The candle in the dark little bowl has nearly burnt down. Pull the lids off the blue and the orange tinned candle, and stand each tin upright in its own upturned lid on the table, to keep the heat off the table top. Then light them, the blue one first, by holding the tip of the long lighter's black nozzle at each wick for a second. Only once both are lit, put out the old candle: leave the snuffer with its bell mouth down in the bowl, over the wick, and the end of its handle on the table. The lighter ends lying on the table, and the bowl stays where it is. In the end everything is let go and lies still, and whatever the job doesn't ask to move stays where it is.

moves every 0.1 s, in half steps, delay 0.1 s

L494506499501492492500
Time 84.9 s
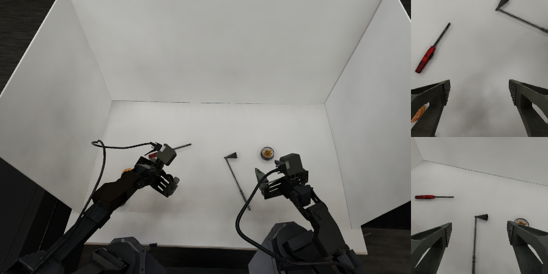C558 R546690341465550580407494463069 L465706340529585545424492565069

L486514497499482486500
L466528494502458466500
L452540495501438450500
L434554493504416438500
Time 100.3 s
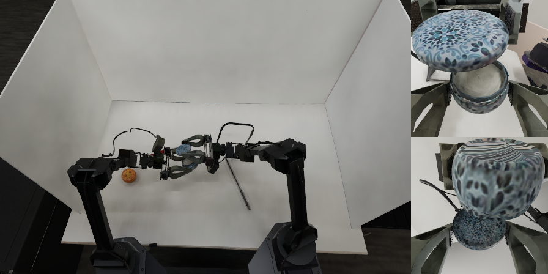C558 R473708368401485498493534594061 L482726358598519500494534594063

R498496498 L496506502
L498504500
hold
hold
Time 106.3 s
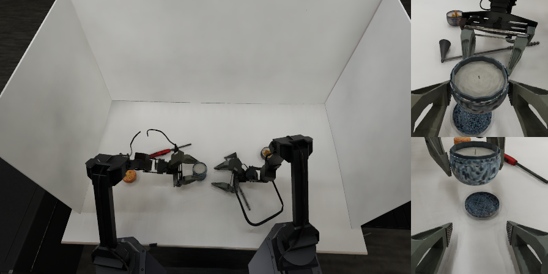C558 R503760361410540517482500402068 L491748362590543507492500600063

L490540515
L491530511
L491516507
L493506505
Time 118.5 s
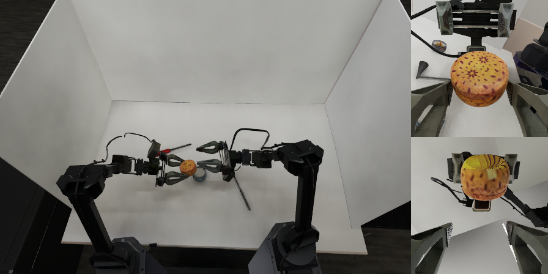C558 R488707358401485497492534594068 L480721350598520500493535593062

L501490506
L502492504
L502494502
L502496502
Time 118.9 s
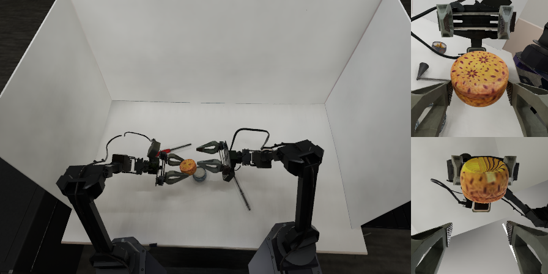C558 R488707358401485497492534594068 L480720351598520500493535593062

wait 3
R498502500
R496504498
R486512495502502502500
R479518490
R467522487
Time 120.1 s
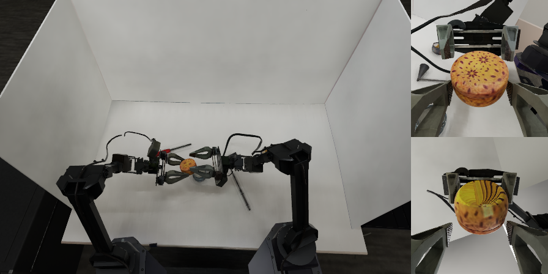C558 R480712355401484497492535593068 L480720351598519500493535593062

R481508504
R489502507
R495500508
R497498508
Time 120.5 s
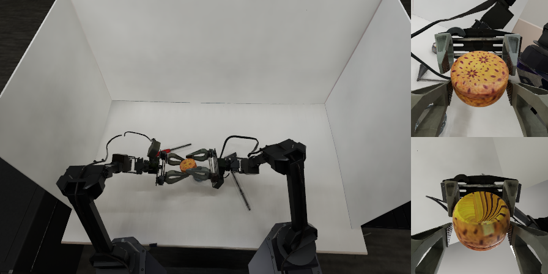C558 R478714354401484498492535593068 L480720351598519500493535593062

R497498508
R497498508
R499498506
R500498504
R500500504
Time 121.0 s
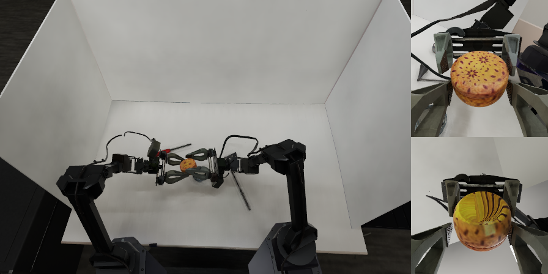C558 R477714354401484498492535594068 L480720351598519500493535593062

R500500504
R500500504
hold
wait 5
R502500500500502500473
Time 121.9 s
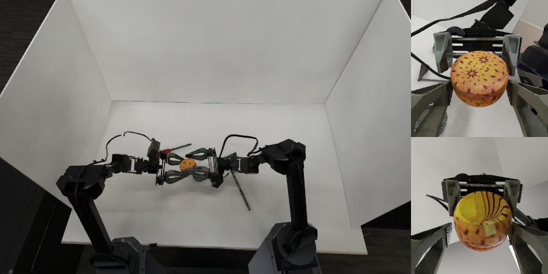C558 R477714354401484497492534594069 L480720351598519501493535593062

R502500502500502500473
R502500502500502500481 L502500496
R502500504500502500481 L502498496
R502500502500502500482 L502498496
L502498496
L502498496
L504502496
R502498504 L505504494
R499492506 L507508493
R497484508 L507514493
R495474512 L509526489
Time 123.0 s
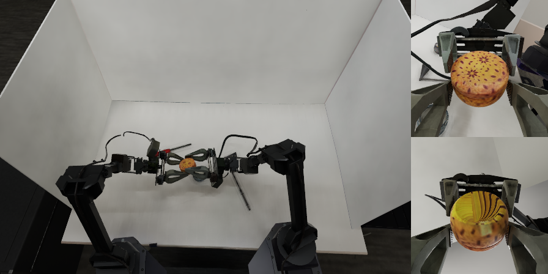C558 R477713354401484497492533594061 L479720352598519501492534594062

R493466513 L512534485
R491460511 L514538481
R493452513503500506490 L515542475
R493456511503500506490 L513538475496502504490
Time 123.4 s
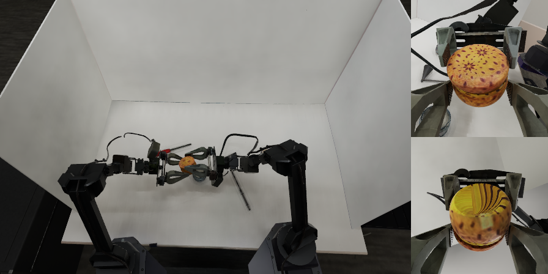C558 R476710357401485500495534594061 L482723349598518499495533594062

R494472499 L496528496496496502490
R496478496 L487522507496492502490
R497480492 L487518509498492502490
R497484492 L487514511498492502490
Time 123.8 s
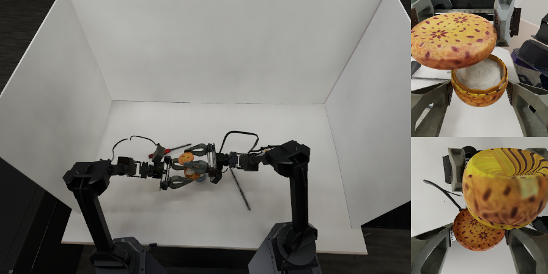C558 R476709358401485501495534594061 L484724347598519497496534594062

R497482492 L485516508498492502490
R497484492 L485516508496492502490
R497484492 L487512509498494502490
R497486492 L489508505
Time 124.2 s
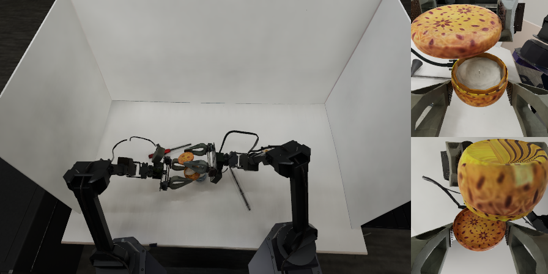C558 R476708358401485500495534594061 L483726348598519499495534594062

R497492494 L496504504
R497496494
R496498496
R496500496
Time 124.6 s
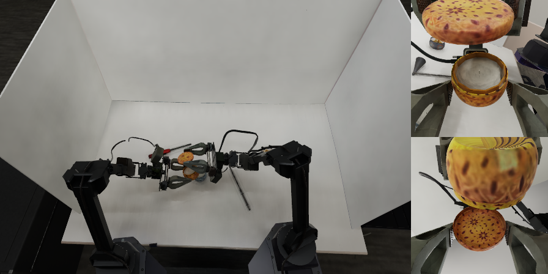C558 R476707357401484499494534594061 L482726348598519500493535594062

hold
hold
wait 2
R506500501 L492498501
R512500501 L482496500
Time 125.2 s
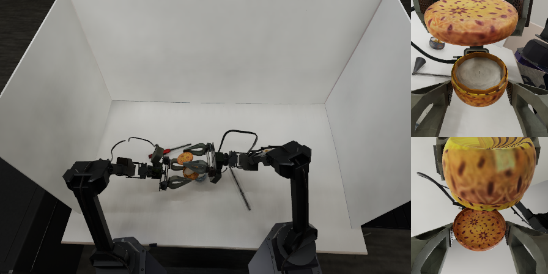C558 R475707357401484498493534594061 L482726348598519500493535593062

R535510496492502497490 L462492498
R557522490485504494490 L446488496
R578544482453508487490 L446488492502498500490
R585560473427510482490 L457490485504496500490
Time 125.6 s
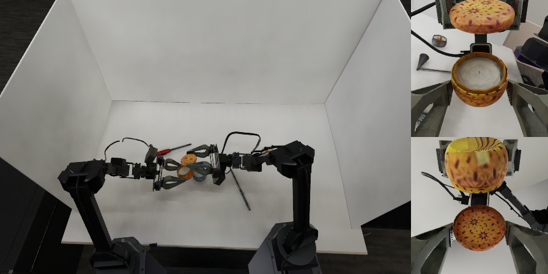C558 R482709355401486500494544590061 L474726348598519501492535593062

R580574462397512481490 L480496478506496503490
R573582455379514479490 L499502472508496503490
R561586452369518482490 L509506469510496505490
R554588449367518484490 L515510469508496505490
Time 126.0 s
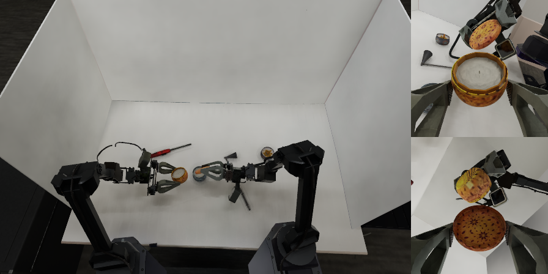C558 R494721349401501512505591541061 L471727344598521505488532594062

R540590446367518486490 L517512468507496507490
R532596443367518486490 L519512468509498507490
R520596440371518485490 L520512466509500507490
R511596435373516485490 L520512466509500507490
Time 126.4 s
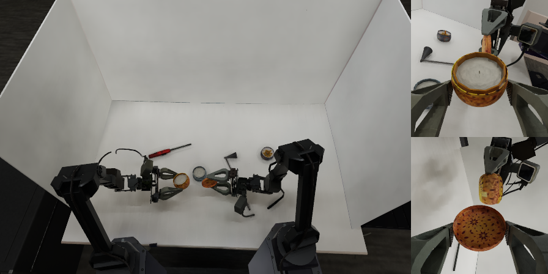C558 R499734342403517515510592462061 L473730339597524509484526595062

R497596429377512483490 L518514466509500509490
R486596422381508482490 L518514464509502509490
R482592424392508479490 L520514464509502509490
R479590429400508477490 L520514464509504509490
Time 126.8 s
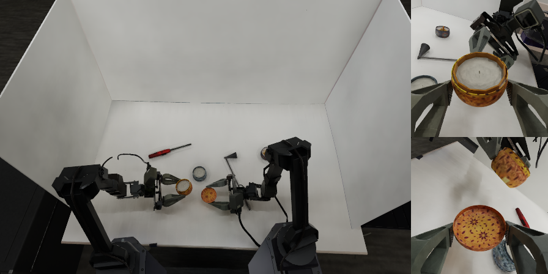C558 R496749332405532504511542410061 L476733334595528512482519596062

R484582444422508480490 L520514464509504511490
R487574452442506482490 L518514464509506511490
R493564467465504488490 L518516462509508511490
R495556475481500492490 L518514462511508511490
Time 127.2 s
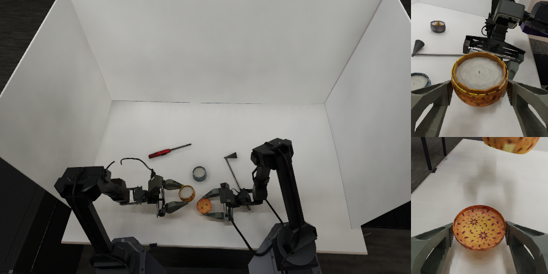C558 R492760325408539494508505400061 L478736329593534512483512598062

R500544482490500495490 L518516462511508511490
R502532484494500497490 L518516462511510511490
R506522485494500497490 L520516464509510511490
R508514483 L524514466507510511490
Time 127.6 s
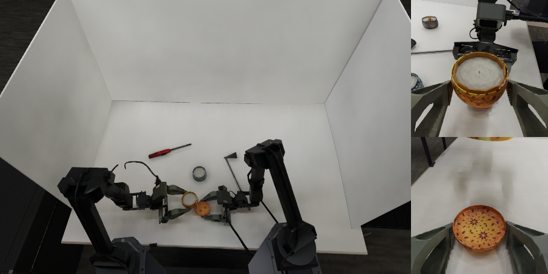C558 R491765325408540494507502400061 L481739324591540511486503599062

R508510483496498498514 L529512475505510507490
R508510483496498498509 L534512481504508504490
R508508483496498498506 L537514488
R508506483 L541516490
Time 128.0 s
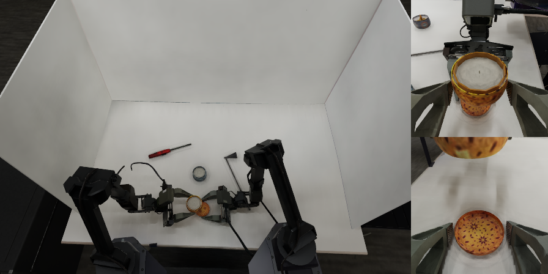C558 R491765325408540494507502400067 L486741322590542510490499599062

R510494485 L539516494
R511482487 L536516498
R531478493 L526518499
R549478497498498498500 L518522500
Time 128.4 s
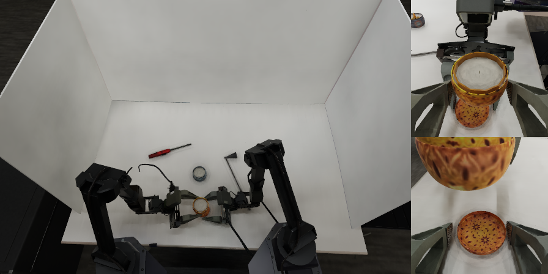C558 R492763323409540492509502400067 L491744321590543509490500599062

R574482506 L512518499
R586486507 L510512499
R572490501 L508504497
R553492497 L508502497
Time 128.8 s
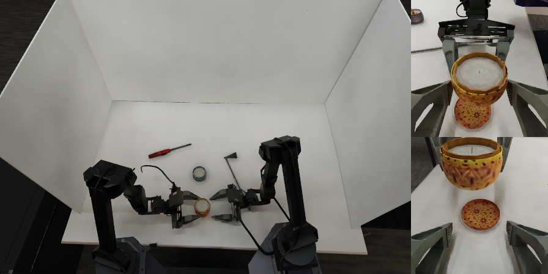C558 R502761326409540493508501400067 L492747322590543510489500599062

R527494491 L506500497
R515496490 L506498497
R507496489 L509498495
R507496491 L509498495
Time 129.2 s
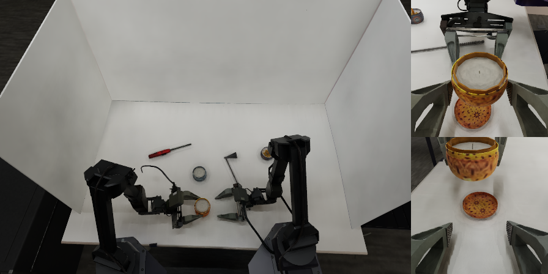C558 R506761326409541492509501400067 L492747322590543510489500599062

R507496493 L506498497
R507498491
R505498494
R504498496
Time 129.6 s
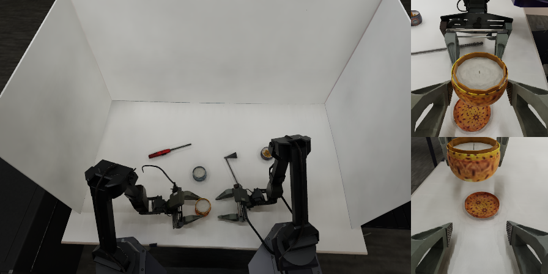C558 R507760325409541492509501400067 L493747322590543509491500600062

hold
hold
hold
hold
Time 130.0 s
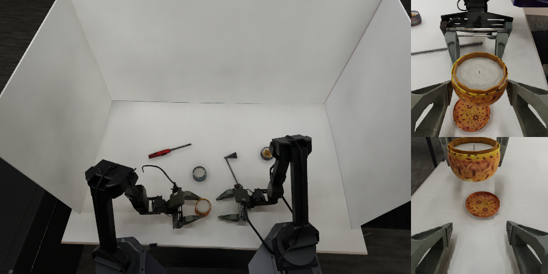C558 R507760325409541492509501400067 L493747322590543508491500600062

L495514506
L493526511502500498490
L488538517
L486544521502498496490
L488534517
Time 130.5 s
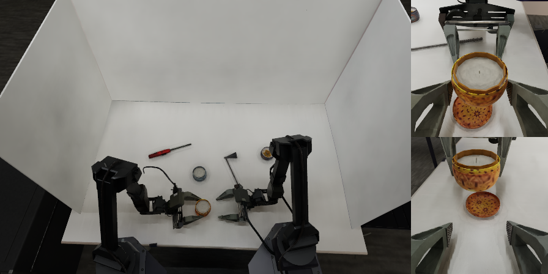C558 R507760325409541492509501400067 L492753323591542508492500600062

L493520511
L495508506
L496502504
L495500506
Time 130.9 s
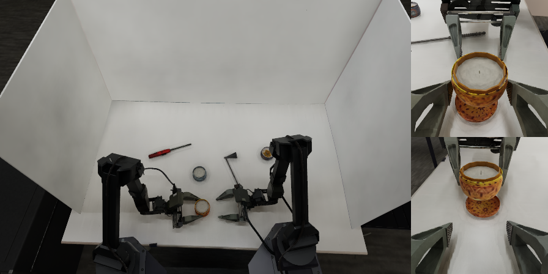C558 R507760325409541492509501400067 L491755324591541508491500600062

L496500504
L495500506
L496498504
hold
hold
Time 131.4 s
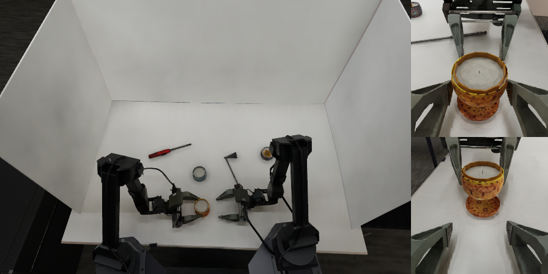C558 R507760325409541492509501400067 L491755324591541509491500600062

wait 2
R504500502501504492500 L500508498
R507500507504508484500 L500518500
R517498514509514467500 L500534500
R524498517513516451500 L500544502
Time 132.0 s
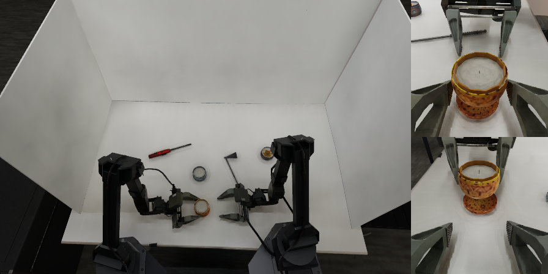C558 R510760326413550498504503400067 L491758324591541509491499600062

R534494522514524441500 L500538502
R541494526515530437500 L500530502
R545492529508538441500 L502520502
R545492531504544446500 L500512502
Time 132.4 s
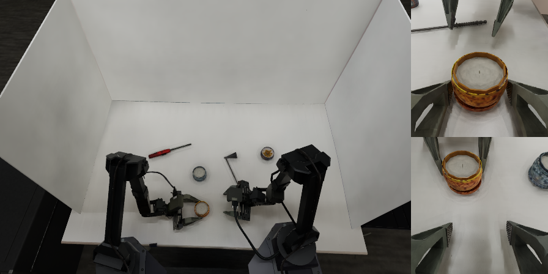C558 R515758330434574514492511401067 L491763324591541509491499600062

R545492533497554453500 L500506500
R545492531490562459500 L500504500
R543490531480572464468 L500504500500500502514
R538486538475582469468 L500504500500500502508
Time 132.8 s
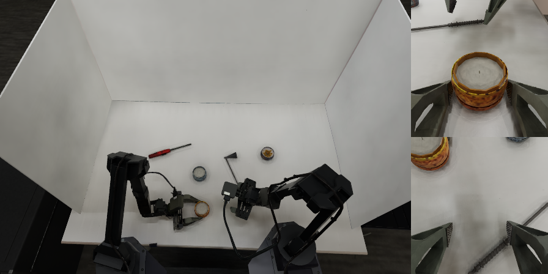C558 R525757334467590527464514408061 L491764324591540509491499600062

R534484538464592474481 L500498500500500502506
R532482538460598480500 L500492500
R523490533459592488500 L500468500
R521500530461584492500 L500444498
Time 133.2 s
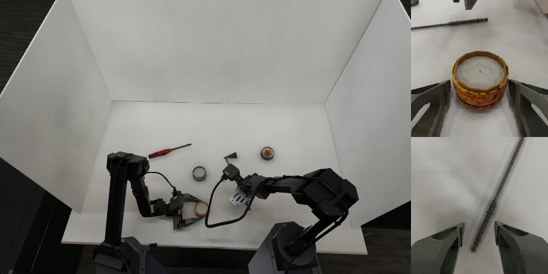C558 R533755338495599516423506437037 L491763325591541509491499600068

R508508523472556497500 L493436505505498507500
R498510520486534501500 L485442512512496515500
R492508517494516501500 L466464535527490535500
R490504515498508502500 L452482553537486550500
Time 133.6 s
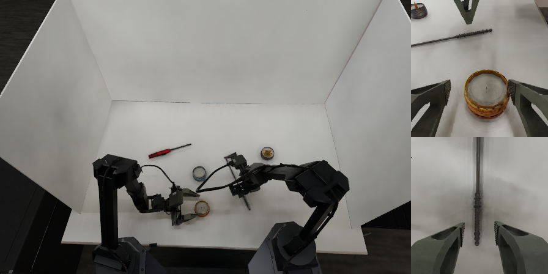C558 R537757339500600500407500464037 L488753329586548515489488599068

R488500517 L439494568540484562500
R490500517 L434498576539484568500
R488500517 L427500581529482569500
R490498517 L427500583521480567500
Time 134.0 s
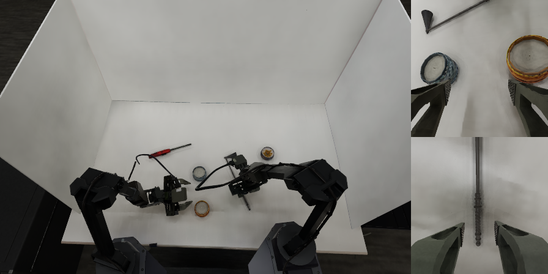C558 R536757340500600499406500465037 L478753341563569535491462592068

R493498511 L430494593512478562500
R495500508 L432492593502476557500
L432490595493472550500
L432488593485470545500
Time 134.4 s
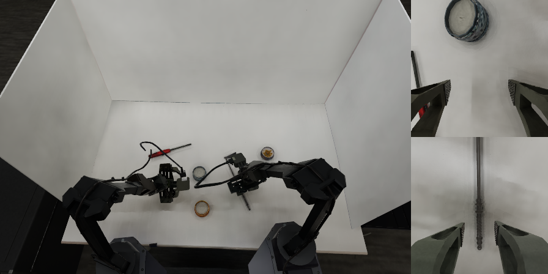C558 R535757341500600500406500466037 L464754356527585545497454589068

L434492592474468538480
L435496588467462529480
L432496589460458516488
L430496589457460508500
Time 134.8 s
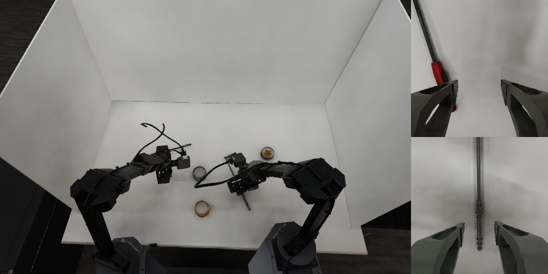C558 R535757342500600500406500466037 L452753372498594533492467594049

L435496586458464496500
L441494580459468488500
L459498566469476485500
L471502551479484486500
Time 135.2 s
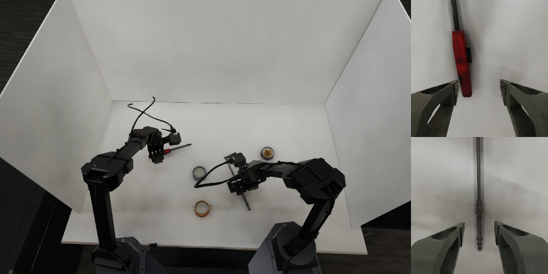C558 R535757342500600500406499466037 L438755387495600504471495596048

L489502531491492491500
L500498520497496494500
L507492515
L505488513
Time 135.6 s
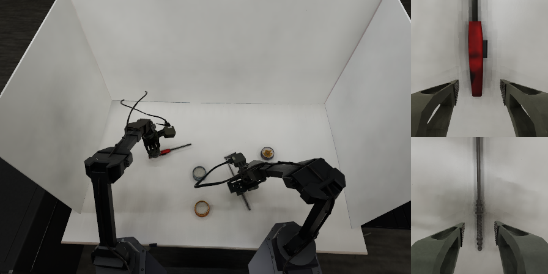C558 R535757342500600500406499466037 L436758389498600498468501595048

L503486510
L503486510
L503486510
L503486510
L503488508
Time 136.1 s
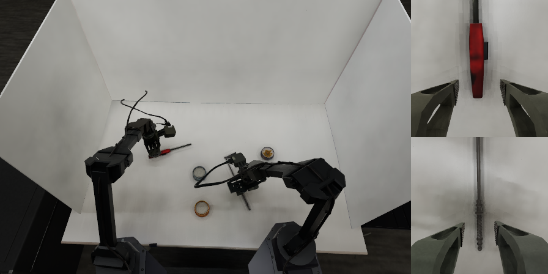C558 R535757342500600500406499466037 L437757390499600498468501595048

L501490506
L502492504
L500492504
L500494504
L500494502
L502496500
L500496502
L502496500
L502496500
hold
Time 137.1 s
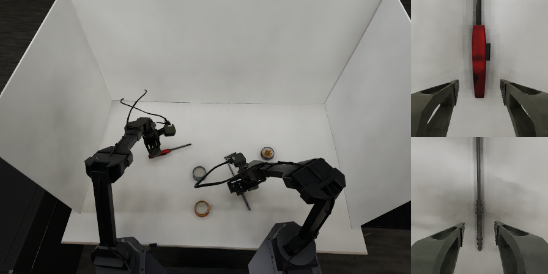C558 R535757342500600500406499466037 L437757391499600499467501595048

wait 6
L500506500
L498512500
L500528498
L500542500
L498556496
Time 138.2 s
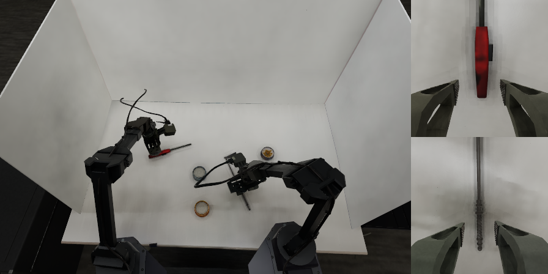C558 R535757342500600500406499466037 L437756392499600501467499595048

L499564492
L499556492
L497546490
L497534490
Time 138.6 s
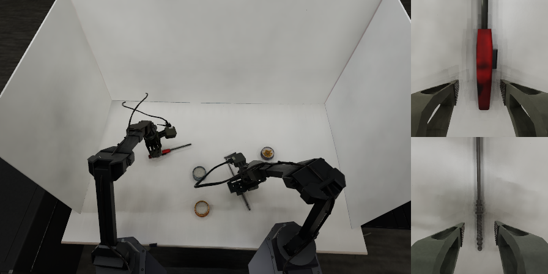C558 R535757342500600500406499466037 L437763392499600501468499595048

L499528490
L499524490
L497524490
L497522490
L497524488
